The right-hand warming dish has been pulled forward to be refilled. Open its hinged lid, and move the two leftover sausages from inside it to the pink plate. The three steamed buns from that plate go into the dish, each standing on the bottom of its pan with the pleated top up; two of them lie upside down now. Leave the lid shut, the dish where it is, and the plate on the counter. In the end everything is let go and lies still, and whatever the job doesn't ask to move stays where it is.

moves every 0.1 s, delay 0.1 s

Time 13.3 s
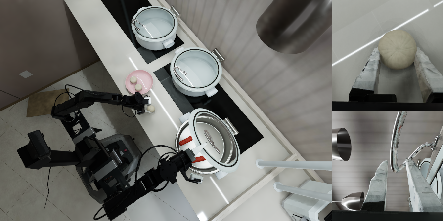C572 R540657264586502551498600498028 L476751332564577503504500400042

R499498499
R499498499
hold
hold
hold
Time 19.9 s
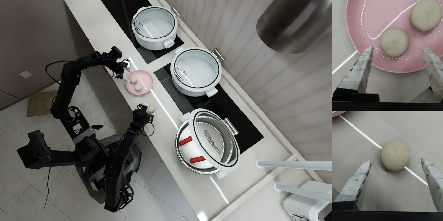C572 R474743329526564572594500467072 L441739386557582493486501401065

R506525513 L508530499
R505515511 L507522498
R504509507 L505515498
R503502504501500500463 L503507498500500501470
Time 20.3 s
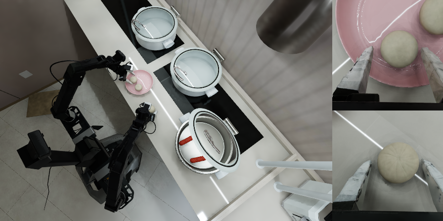C572 R476752333525565571594500467072 L444748387556582493486501401065

R502499501501500500463 L501503499500500501470
R502499500501500500477 L501501498500500501483
R502499500501500500491 L501502499500500500493
R501499500501500500492 L500502499500500500493
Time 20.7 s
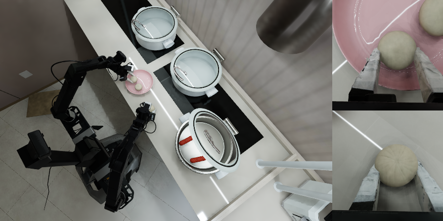C572 R476752334526565572594499467044 L444749387556583493486501401042

R501499500501500500492 L500501498500500500493
L501500499500500500504
R502488495 L500494498
R503477491500502500490 L499488498499500500490
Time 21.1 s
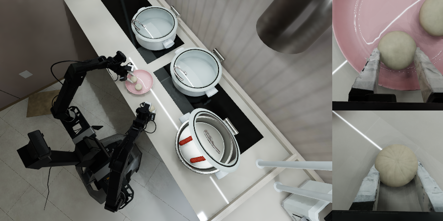C572 R476752334526564572594500467044 L444749387556583493486501401042

R507467485501503499490 L499482496498500498490
R511462483502504499490 L500477496499499496504
R515464479502505499490 L501475493498499495500
R517469477501506499490 L502473491498499494500
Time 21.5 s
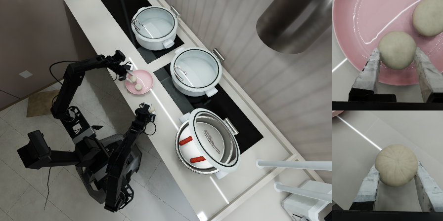C572 R478741329527564572594499465043 L444745385557582491486498401042

R518472475501507499490 L504475488497498493500
R519473475501507499490 L505476486496498493500
R521475474502507499490 L505478485496499492500
R522476473502508499490 L506478485497498492500
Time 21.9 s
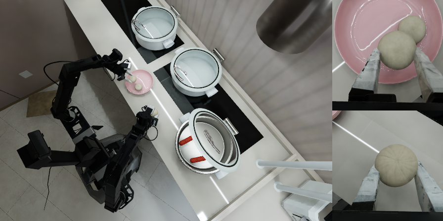C572 R484731320533563570591499458043 L445737380563576488489494401042

R523478472501508498490 L506479484496498492500
R523479473501508498490 L507479483496499491500
R525481473502509498490 L507481483496498491500
R526482473502509498490 L507482482496498491500
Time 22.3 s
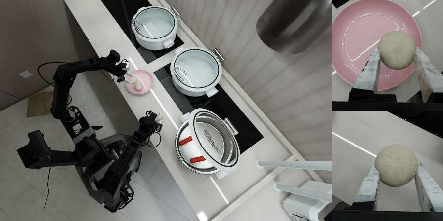C572 R492724310541561568586498449043 L448731374571569485492488401042

R526485472502509498490 L508482481496499491500
R527485472502509498490 L508482482496498491500
R528487473502509498490 L508483482496498490500
R529488473502510498490 L508484481495499490500
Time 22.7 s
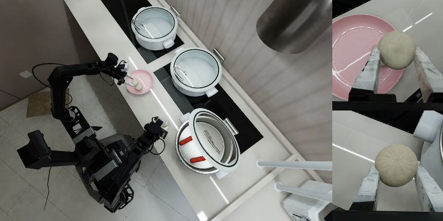C572 R502719301550559564580497440043 L452726368579559484494482402042

R530491473502510498490 L507484481495499491500
R531492474503510498490 L508485481496498491500
R532494475503510498490 L508485480496498490500
R532496475502510498490 L508485480496498490500
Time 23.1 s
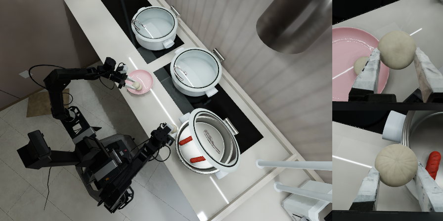C572 R513716291558556559573497431043 L456721360586548482494474404042

R533499476502510498490 L508486481495498491500
R533502477502510498490 L508486481495498491500
R534505478501511499490 L508486481496498491500
R534509479501511500490 L508486480496498490500
